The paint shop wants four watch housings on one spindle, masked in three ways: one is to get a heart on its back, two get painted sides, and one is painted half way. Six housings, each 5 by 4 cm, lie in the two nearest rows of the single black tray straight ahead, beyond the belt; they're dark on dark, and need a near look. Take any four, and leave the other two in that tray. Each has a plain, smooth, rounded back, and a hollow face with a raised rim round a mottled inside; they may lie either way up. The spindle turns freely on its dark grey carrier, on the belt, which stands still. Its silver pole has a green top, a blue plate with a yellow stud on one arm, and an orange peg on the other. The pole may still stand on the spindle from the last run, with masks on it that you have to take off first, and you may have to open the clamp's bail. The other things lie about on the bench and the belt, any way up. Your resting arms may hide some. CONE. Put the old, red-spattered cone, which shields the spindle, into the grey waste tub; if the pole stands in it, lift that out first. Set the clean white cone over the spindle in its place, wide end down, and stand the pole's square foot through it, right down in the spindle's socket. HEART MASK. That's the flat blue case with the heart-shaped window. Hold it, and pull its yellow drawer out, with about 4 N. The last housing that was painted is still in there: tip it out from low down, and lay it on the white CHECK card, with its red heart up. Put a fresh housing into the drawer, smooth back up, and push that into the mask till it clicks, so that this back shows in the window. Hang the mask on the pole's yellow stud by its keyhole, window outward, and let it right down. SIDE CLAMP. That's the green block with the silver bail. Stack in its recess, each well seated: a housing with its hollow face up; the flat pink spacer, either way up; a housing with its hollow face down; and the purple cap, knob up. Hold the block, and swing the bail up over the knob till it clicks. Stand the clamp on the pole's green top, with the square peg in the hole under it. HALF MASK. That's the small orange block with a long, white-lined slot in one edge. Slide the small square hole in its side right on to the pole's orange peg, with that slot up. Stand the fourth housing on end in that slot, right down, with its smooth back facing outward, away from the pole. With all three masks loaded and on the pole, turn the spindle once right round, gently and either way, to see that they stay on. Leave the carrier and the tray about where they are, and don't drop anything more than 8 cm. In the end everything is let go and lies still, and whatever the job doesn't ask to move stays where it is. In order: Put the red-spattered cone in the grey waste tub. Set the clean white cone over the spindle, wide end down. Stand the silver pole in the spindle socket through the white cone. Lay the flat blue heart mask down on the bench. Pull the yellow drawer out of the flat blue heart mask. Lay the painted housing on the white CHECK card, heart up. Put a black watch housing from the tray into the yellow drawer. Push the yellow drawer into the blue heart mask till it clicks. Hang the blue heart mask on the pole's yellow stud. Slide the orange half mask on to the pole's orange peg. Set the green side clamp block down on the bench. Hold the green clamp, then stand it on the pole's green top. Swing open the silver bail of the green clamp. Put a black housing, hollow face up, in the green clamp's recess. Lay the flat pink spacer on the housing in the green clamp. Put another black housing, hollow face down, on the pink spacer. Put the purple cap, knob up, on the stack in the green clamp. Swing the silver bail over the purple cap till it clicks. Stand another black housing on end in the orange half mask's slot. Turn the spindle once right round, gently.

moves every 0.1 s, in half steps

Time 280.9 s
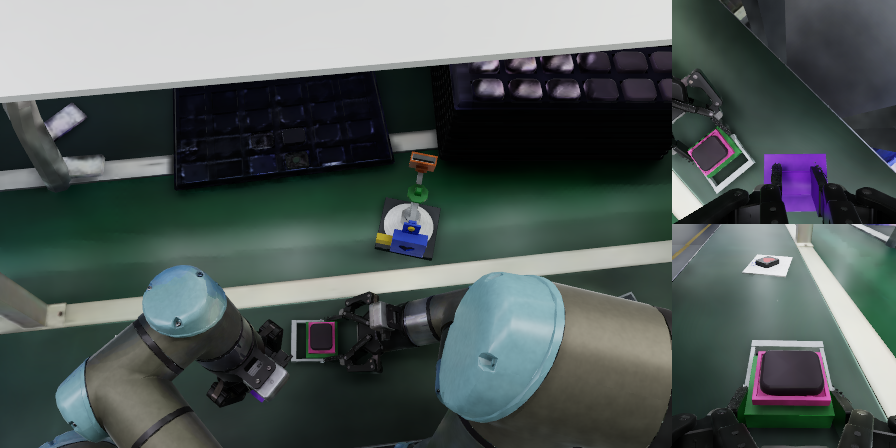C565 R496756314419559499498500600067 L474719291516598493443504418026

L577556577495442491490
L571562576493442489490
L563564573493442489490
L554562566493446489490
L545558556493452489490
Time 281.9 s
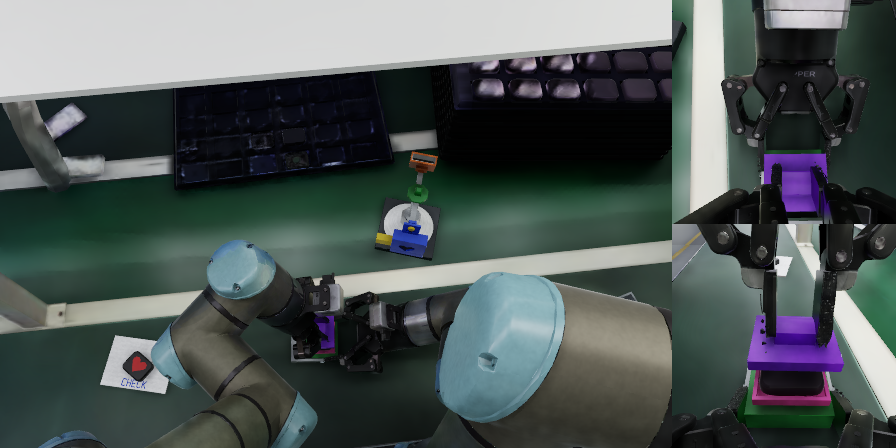C565 R496756314419559499498500600067 L494739314531595501502500400026

hold
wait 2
L498506500
L500510500
L500512500
L500512500
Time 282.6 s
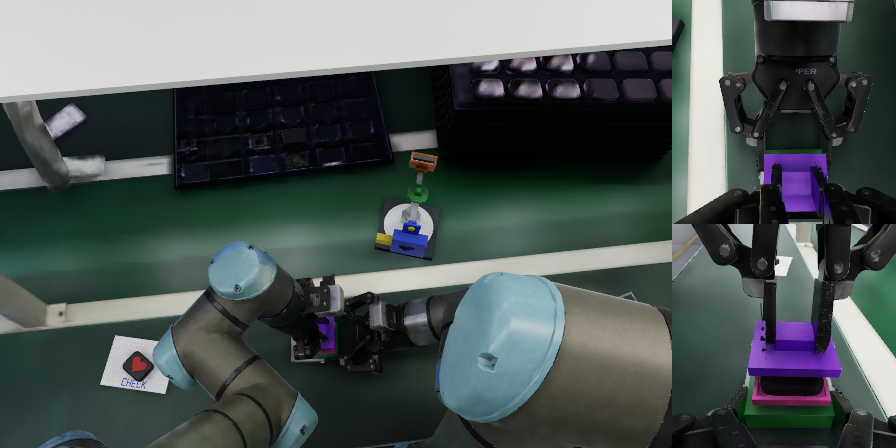C565 R496756314419559499498500600067 L494740314531595501502500400026

L500512500
L502510500
L502508498
L500506498
L500506500
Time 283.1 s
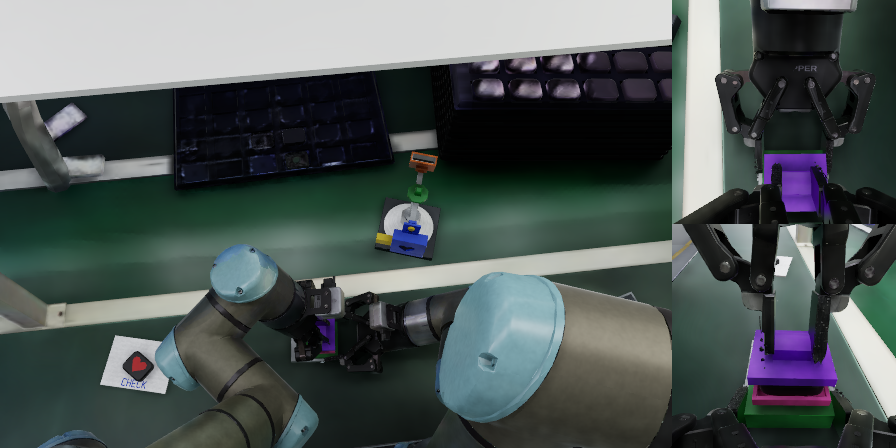C565 R496756314419559499498500600067 L494742313531595500502500400026

L500506500
L500506502
L498506500
L498506500
L498506500
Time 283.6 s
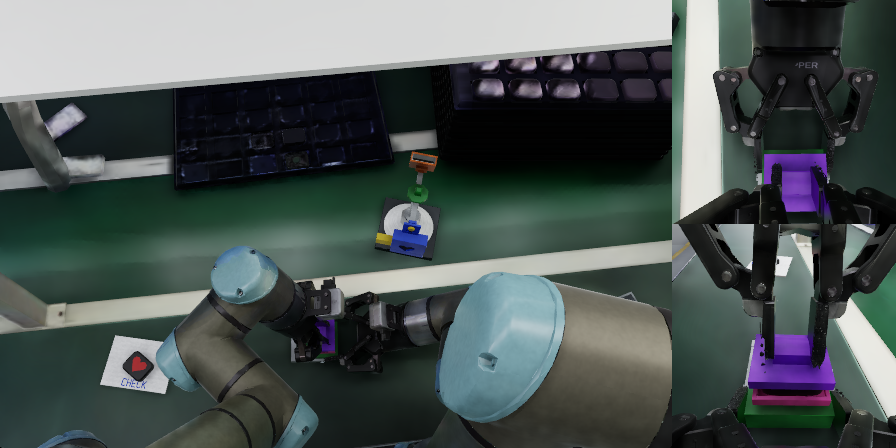C565 R496756314419559499498500600067 L494743313531595500502500400026

L500506502
L500506500
L500506500
L500506500
L500508500
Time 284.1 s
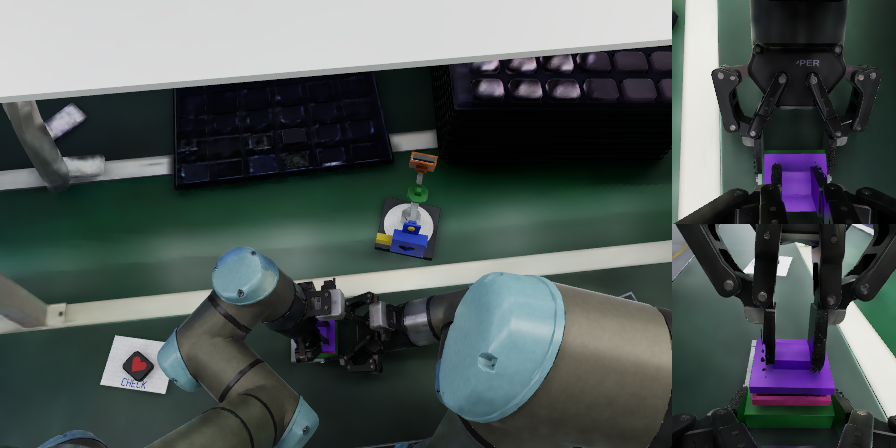C565 R496756314419559499498500600067 L494745313531595500502500400026

L500506500
hold
hold
hold
hold
L500500500500500500540
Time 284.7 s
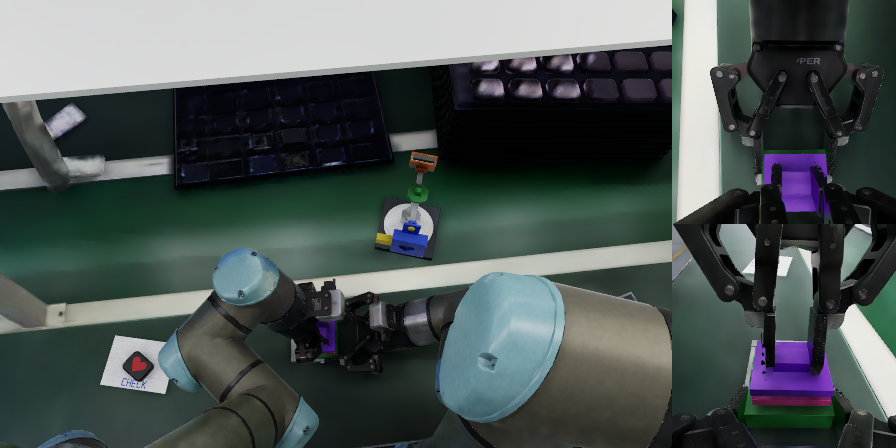C565 R496756314419559499498500600067 L494745313531595501502500400026

L500500500500500500540
L498500500500500500540
L498500500500500500540
L486458500500500500538
L472414500500500500525
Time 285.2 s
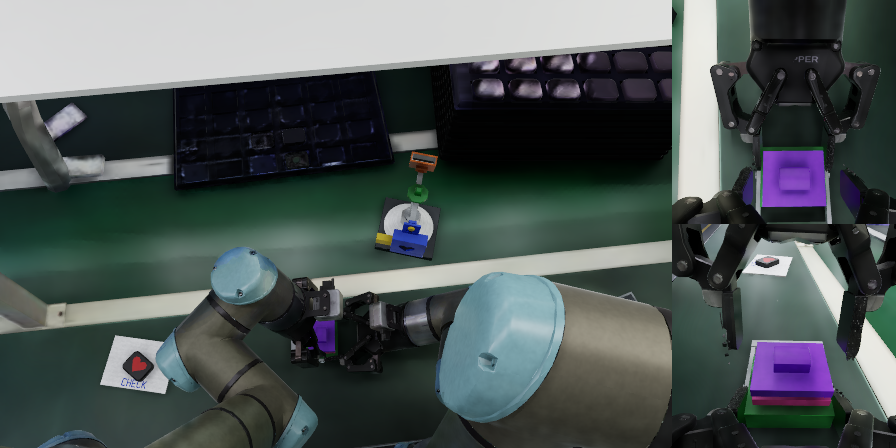C565 R496756314419559499498500600067 L493742313531595500502500400079

L478422501502500498513
L490464501
hold
hold
hold
L492510503
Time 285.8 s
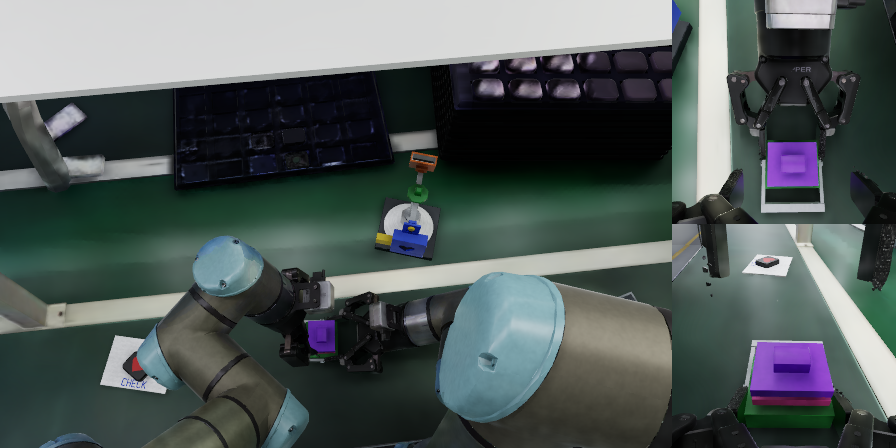C565 R496756314419559499498500600067 L491735313531595501502500400086

L471534506499500494500
L443564505498500488500
L424578498498500482500
L424572492500500484500
L447548491502500488500
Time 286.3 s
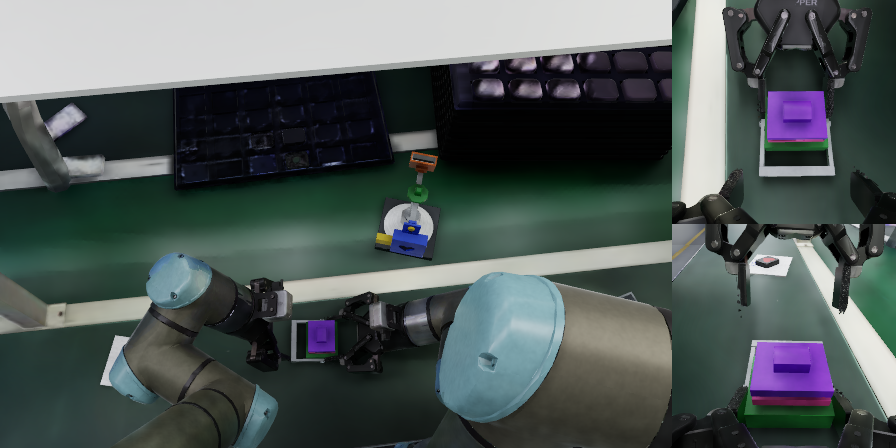C565 R496756314419559499498500600067 L478748314541591501502500400086

L474522495
L494506497
hold
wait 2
L506506499
L510512497
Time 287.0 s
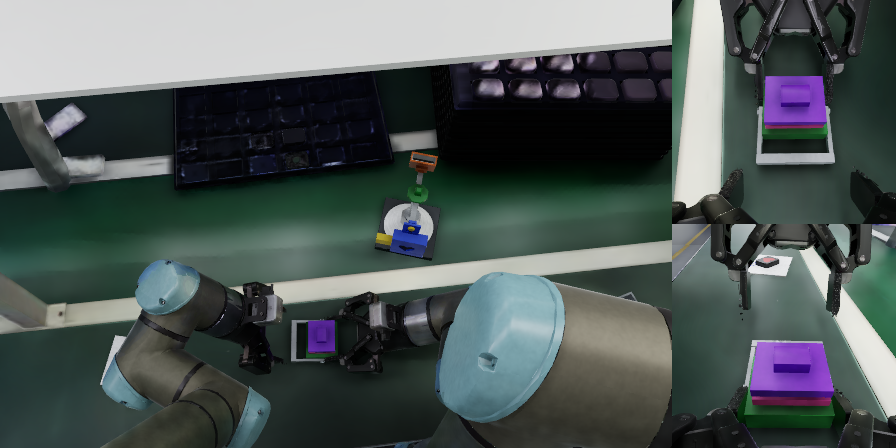C565 R496756314419559499498500600067 L476750313542591501502500400086

L514514498
L512514500
L510512501
L508512501
L506512499
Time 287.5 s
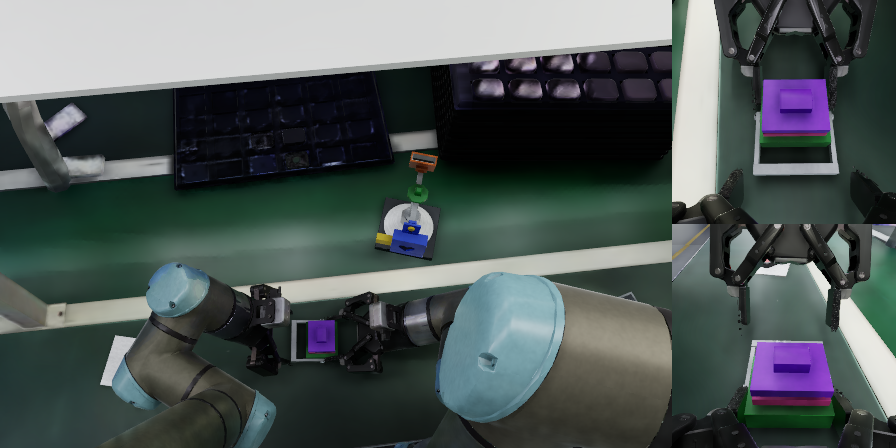C565 R496756314419559499498500600067 L479753313542591501502500400086

L506512499
L504510501
L504510501
L504508501
L504508501
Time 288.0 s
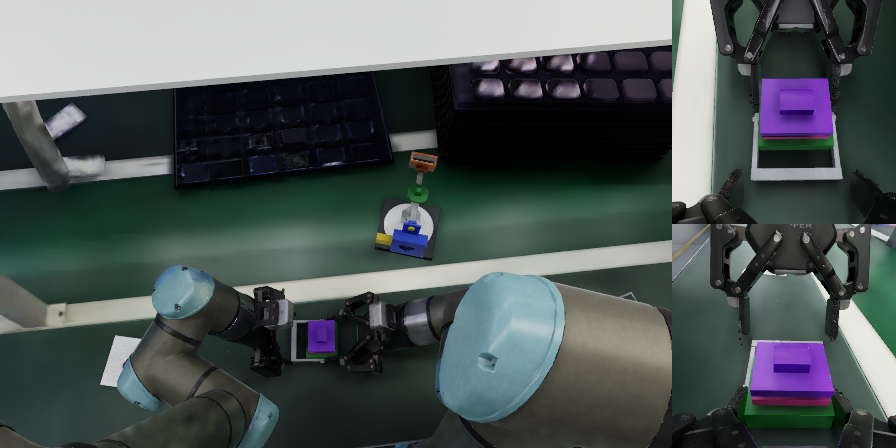C565 R496756314419559499498500600067 L480755313542591501502500400086

L502506500
L502506500
L502506498
L502506500
L502506500
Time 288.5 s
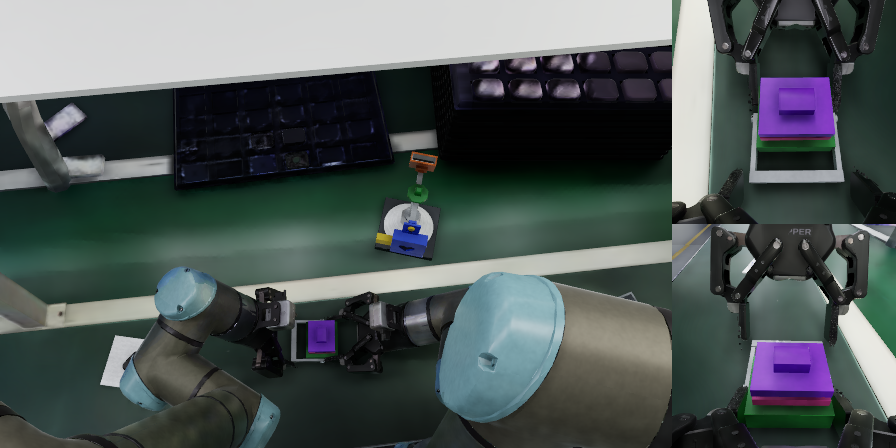C565 R496756314419559499498500600067 L480756313542591501502500400086

L502506500
L504504501
L504504501
L502506500
L502506500
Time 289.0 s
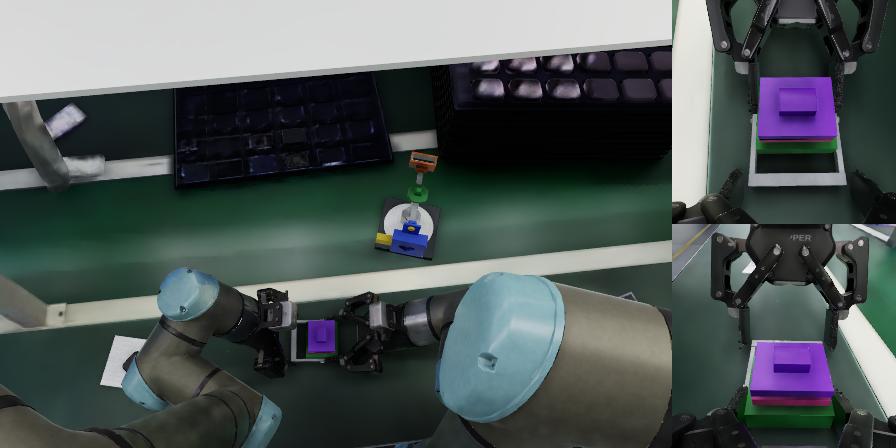C565 R496756314419559499498500600067 L481757313542591501502500400086

L502506500
L502504500
hold
hold
hold
hold
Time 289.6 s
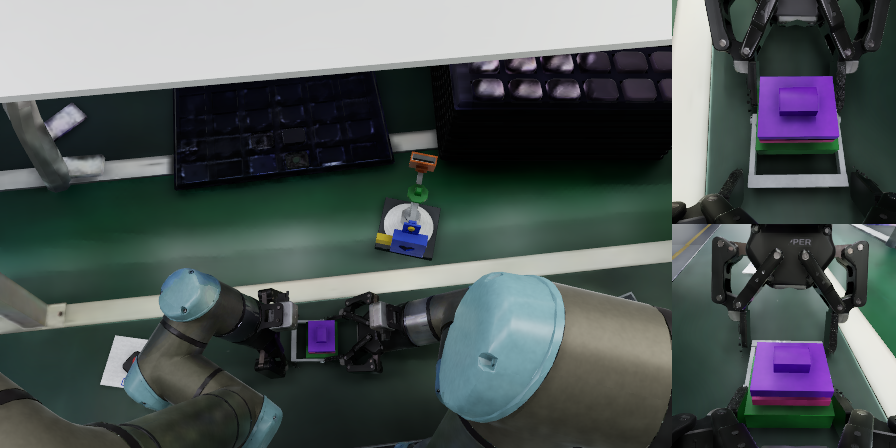C565 R496756314419559499498500600067 L481758313542591501502500400086

L500500500500500500482
L500500500500500500482
L500500500500500500483
L498496498500500500492
L498490498500500500492
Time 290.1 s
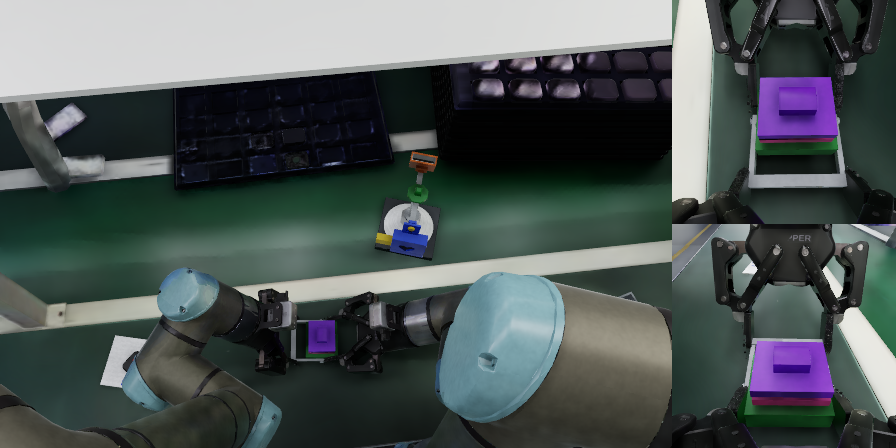C565 R496756314419559498498500600067 L481757313542591501502500400076

L500484498500500500492
L502476498
L506478499
L510478499
L512480500
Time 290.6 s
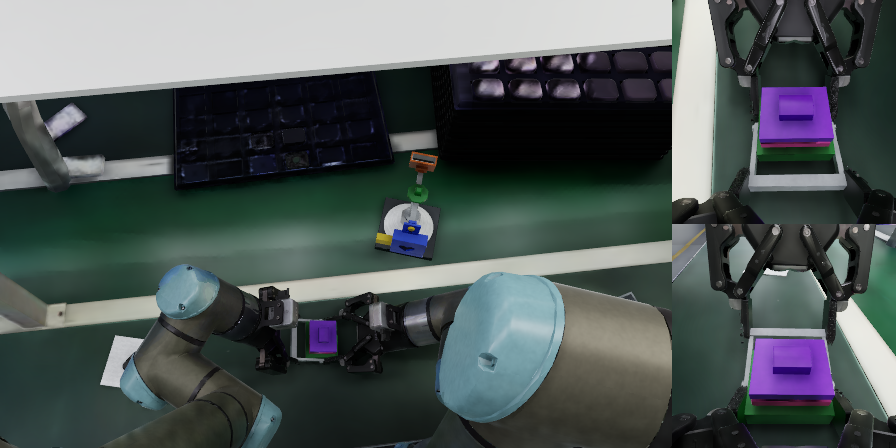C565 R496756314419559498498500600067 L482753313542591501502500400076

L512480500
L514480500
L518480500
L518482500
L520482501
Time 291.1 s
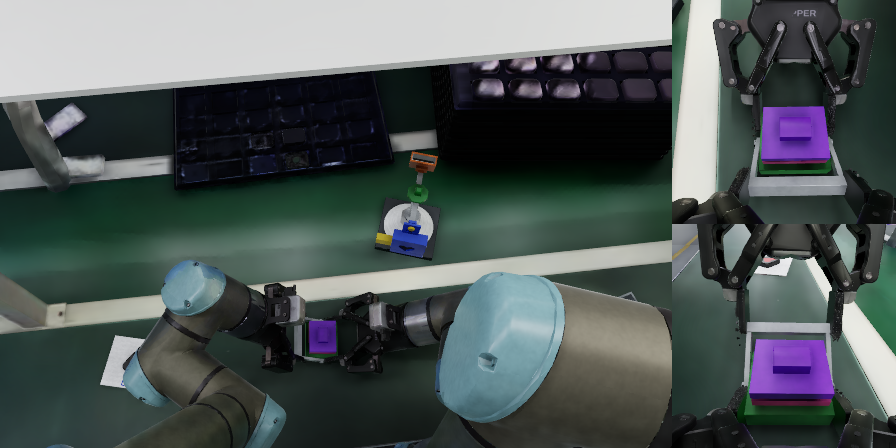C565 R496756314419559498498500600067 L485749313542591501502500400076

L520484501
L520486501
L520488501
L514490500
L514492500
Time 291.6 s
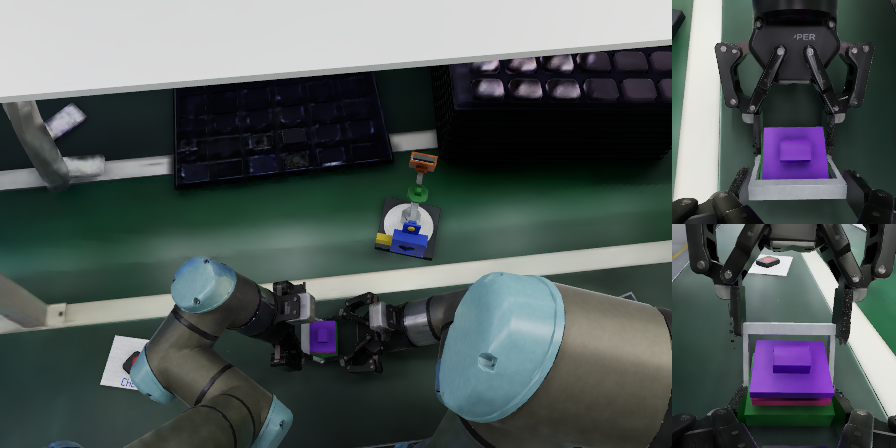C565 R496756314419559498498500600067 L489747313542591501502500400076

L514492500
L516492500
L512494500
L512494500
L512494500
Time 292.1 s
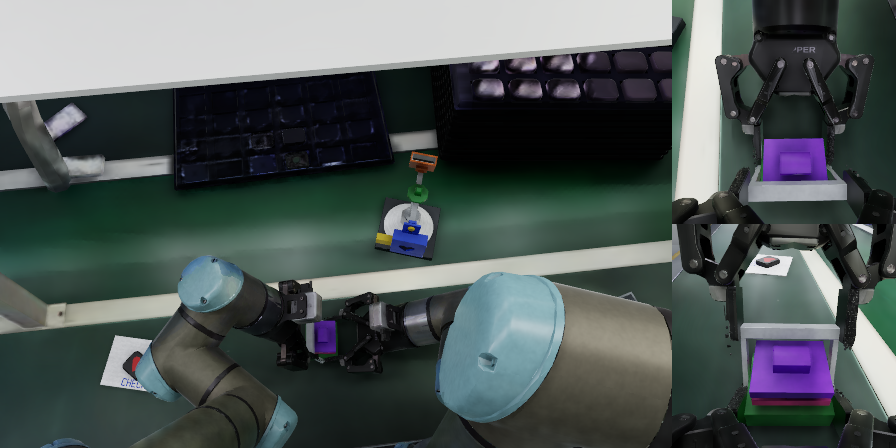C565 R496756314419559498498500600067 L491746313542591501502500400076

L512494500
L510494499
L510496499
L510496499
L510496499
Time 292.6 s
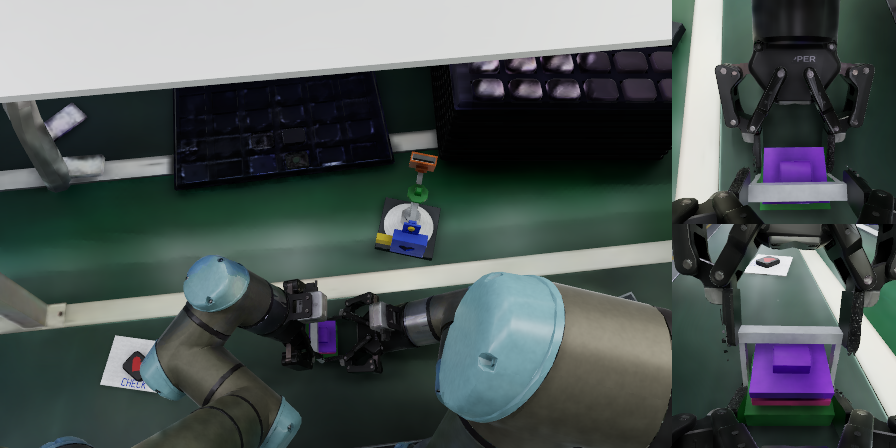C565 R496756314419559498498500600067 L493745313542591501502500400076

L508496499
L508498499
L506498499
L508498499
L506498499
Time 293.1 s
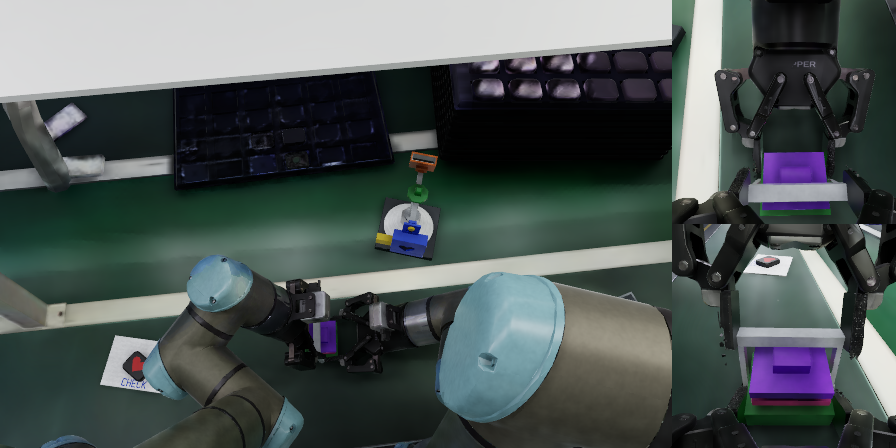C565 R496756314419559498498500600067 L494745313542591501502500400076

L508498499
L508498499
L508498499
L508498499
L508498499
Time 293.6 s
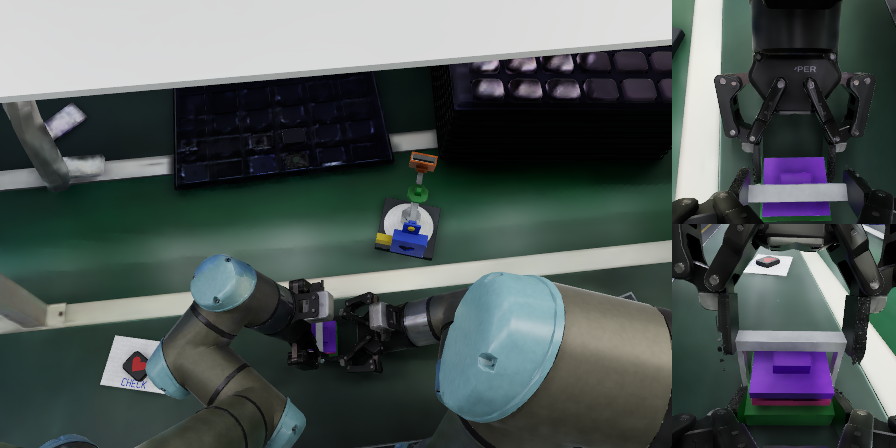C565 R496756314419559498498500600067 L496745313542591501502500400076

L508498499
L506498499
L504498499
L504498501
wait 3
L502500498
L502502498
L502504498
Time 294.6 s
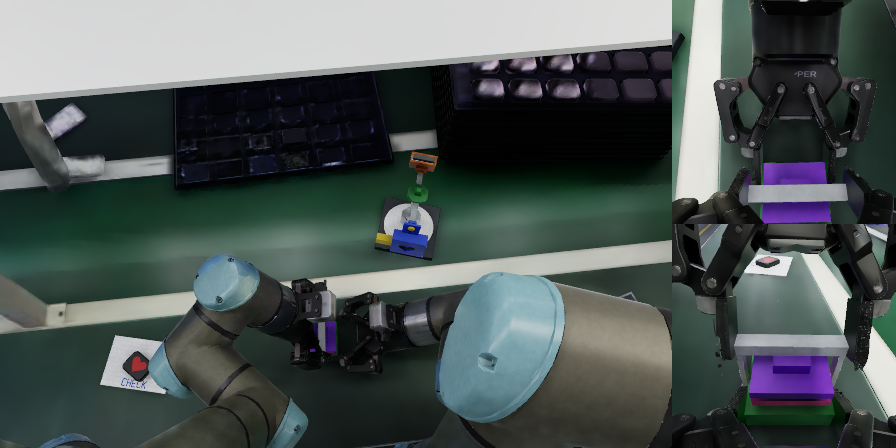C565 R496756314419559498498500600067 L497745313542591501502500400076

L500504500
L498504500
L498504500
L498504500
L498502500
L496502499
L496502499
L496502499
L498502498
L498502498500500502514
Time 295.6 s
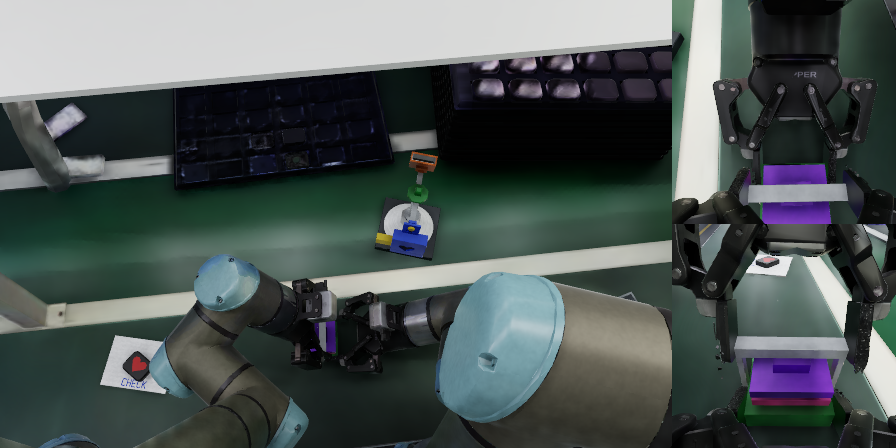C565 R496756314419559498498500600067 L497745313543590501502501400076

L498502498500500502512
L498502500500500502512
L498500502
L482464500
L466428500
